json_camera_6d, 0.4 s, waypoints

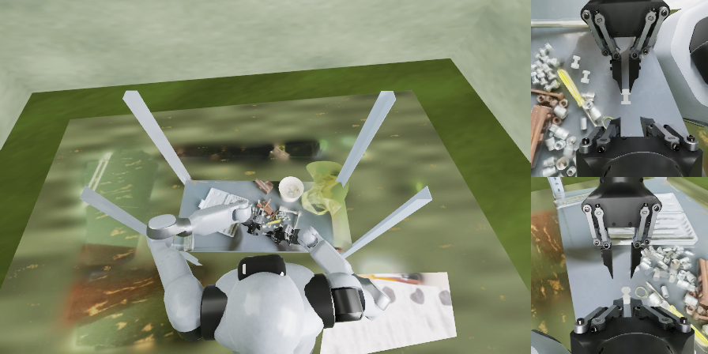R 6 326 1336, -67 12 73, 34 -82 45, 10. L -41 314 1337, 25 54 81, -33 83 -45, 29. Camera 1400, -2 -49 -87
{"right": {"position": [0.006, 0.326, 1.336], "rotation": [-0.655, -0.553, -0.514, 0.342, -0.824, 0.451], "gripper": 0.010}, "left": {"position": [-0.041, 0.314, 1.337], "rotation": [0.910, 0.155, -0.384, -0.331, 0.828, -0.452], "gripper": 0.029}}

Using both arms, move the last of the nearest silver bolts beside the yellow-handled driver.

{"right": {"position": [0.066, 0.321, 1.349], "rotation": [-0.658, -0.550, -0.514, 0.337, -0.826, 0.452], "gripper": 0.000}, "left": {"position": [-0.061, 0.312, 1.333], "rotation": [0.913, 0.160, -0.375, -0.331, 0.828, -0.453], "gripper": 0.030}}
